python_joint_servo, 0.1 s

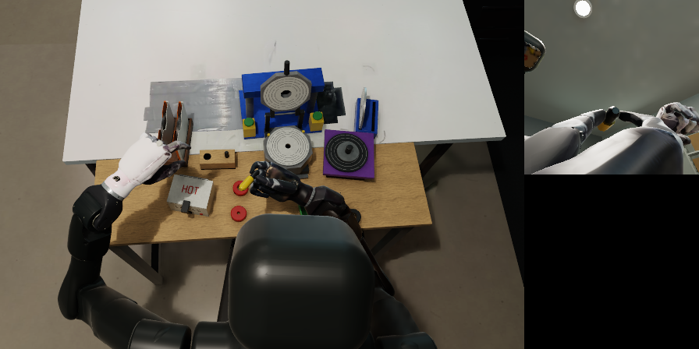R joints -32 -5 22 0 65 26 24, 362 69 298, -24 51 83, 75 64 -17, 13, tips -19 89 180, -20 123 189, -27 87 128, -44 92 126, -64 97 121. L joints -23 46 13 -27 11 -8 -36, 399 224 297, 40 -67 -62, 56 -35 75, 31, tips -2 102 164, -4 156 169, 13 111 115, 30 104 112, 46 110 111. Camera -16 42 1180, 40 1 -92, 5 -100 1
right.servo_j([-0.563, -0.096, 0.376, 0.001, 1.136, 0.446, 0.421])
right.gripper.move(0.013)
right.move_thumb(-0.019, 0.089, 0.180)
right.move_index(-0.020, 0.123, 0.189)
right.move_middle(-0.027, 0.087, 0.128)
right.move_ring(-0.044, 0.092, 0.126)
right.move_little(-0.064, 0.097, 0.121)
left.servo_j([-0.393, 0.802, 0.235, -0.464, 0.185, -0.140, -0.623])
left.gripper.move(0.031)
left.move_thumb(-0.002, 0.102, 0.164)
left.move_index(-0.004, 0.156, 0.169)
left.move_middle(0.013, 0.111, 0.115)
left.move_ring(0.030, 0.104, 0.112)
left.move_little(0.046, 0.110, 0.111)

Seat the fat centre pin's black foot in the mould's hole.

right.servo_j([-0.510, -0.184, 0.468, -0.056, 1.427, 0.450, 0.325])
right.gripper.move(0.000)
left.servo_j([-0.541, 0.834, 0.112, -0.487, 0.074, -0.142, -0.717])
left.gripper.move(0.035)
left.move_thumb(-0.002, 0.102, 0.163)
